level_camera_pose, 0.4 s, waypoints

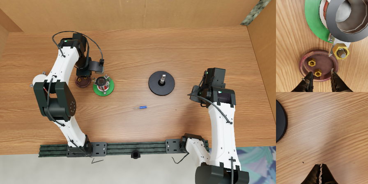R 278 733 228, 9 95 31, 95 1 -30, 0. L -276 797 371, -3 100 -2, 4 -2 -100, 23. Camera 907, -1 95 32, 100 1 0
R569683307509595531595501470000 L431699343497600498504498400023

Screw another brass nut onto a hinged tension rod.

R569683307510595531595500469000 L422704347498600503562504421023
